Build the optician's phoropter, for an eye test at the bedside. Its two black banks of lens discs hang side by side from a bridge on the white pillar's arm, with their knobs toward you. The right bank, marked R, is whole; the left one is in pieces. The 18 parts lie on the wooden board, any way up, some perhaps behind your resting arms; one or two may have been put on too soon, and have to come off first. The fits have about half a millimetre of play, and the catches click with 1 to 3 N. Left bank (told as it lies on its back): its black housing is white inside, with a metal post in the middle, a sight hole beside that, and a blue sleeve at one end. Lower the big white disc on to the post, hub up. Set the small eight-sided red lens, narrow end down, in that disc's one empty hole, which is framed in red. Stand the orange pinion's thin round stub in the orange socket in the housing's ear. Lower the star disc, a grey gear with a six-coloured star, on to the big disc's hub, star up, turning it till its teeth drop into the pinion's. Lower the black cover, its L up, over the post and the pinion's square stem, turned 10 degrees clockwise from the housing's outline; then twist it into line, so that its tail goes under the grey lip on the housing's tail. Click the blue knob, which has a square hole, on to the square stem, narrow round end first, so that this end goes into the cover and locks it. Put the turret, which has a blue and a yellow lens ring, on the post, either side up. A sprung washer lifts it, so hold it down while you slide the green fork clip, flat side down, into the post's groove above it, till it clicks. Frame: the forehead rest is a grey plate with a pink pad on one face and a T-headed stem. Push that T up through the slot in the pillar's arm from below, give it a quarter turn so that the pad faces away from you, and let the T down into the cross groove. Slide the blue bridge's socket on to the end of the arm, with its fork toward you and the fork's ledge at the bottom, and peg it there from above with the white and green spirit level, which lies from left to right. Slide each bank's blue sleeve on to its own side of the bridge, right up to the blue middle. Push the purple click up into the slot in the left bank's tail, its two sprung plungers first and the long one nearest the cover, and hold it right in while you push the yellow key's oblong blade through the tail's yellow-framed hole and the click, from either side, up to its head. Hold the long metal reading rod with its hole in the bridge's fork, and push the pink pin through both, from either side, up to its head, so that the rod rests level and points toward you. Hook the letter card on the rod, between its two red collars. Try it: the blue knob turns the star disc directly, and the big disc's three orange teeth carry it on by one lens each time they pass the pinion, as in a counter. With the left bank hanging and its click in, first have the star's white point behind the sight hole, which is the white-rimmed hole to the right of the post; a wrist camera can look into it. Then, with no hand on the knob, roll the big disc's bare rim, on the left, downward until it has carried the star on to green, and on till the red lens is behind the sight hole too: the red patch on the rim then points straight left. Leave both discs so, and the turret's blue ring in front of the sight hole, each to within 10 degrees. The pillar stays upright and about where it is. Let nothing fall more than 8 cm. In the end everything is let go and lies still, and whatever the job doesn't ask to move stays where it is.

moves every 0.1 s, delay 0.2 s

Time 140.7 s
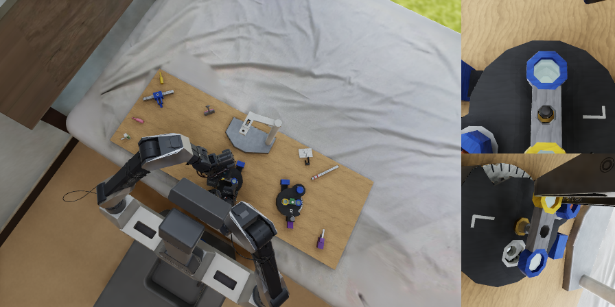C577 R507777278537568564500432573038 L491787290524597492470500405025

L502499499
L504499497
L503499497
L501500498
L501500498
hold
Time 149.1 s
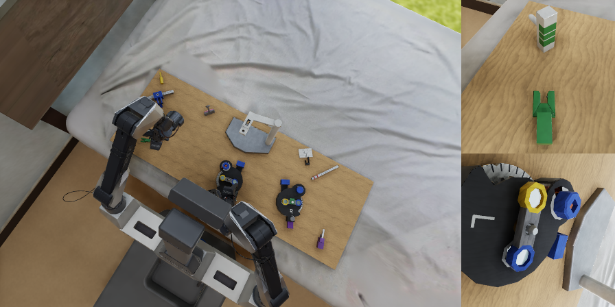C577 R507777278537568564500432573038 L410795335450587506511499599033

L491508499
L492506500
L493507499
L494507499
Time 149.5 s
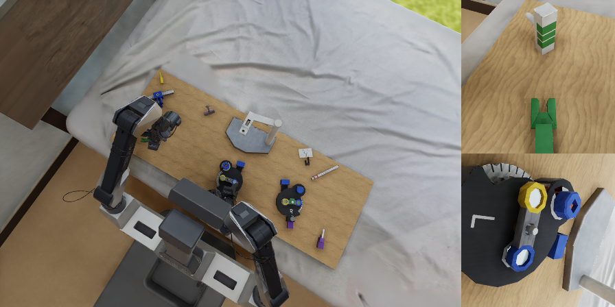C577 R507777278537568564500432573038 L407797335450586506512500599033

L495508499
L496506499
L497503499500500500466
L498501499500500500466
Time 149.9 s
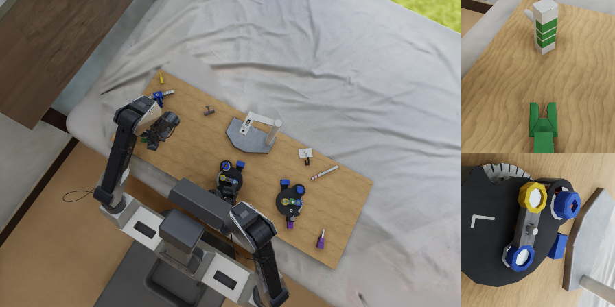C577 R507777278537568564500432573038 L405800335450586506512500599033

L499500499500500500480
L500500499500500500489
L500500499500500500489
L500500500500500500489
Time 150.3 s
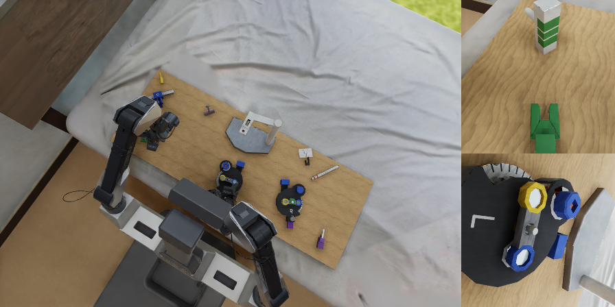C577 R507777278537568564500432573038 L405800335450586506512500599011

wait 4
R500499502502508510500 L500492500
R501498504504516520500 L500484501
R501497507505525528500 L505476499500504499490
R503496509505532534500 L510471497500507498490
R503497509504536535500 L520471489498517496490
R504497509503539535500 L530473484497525495490
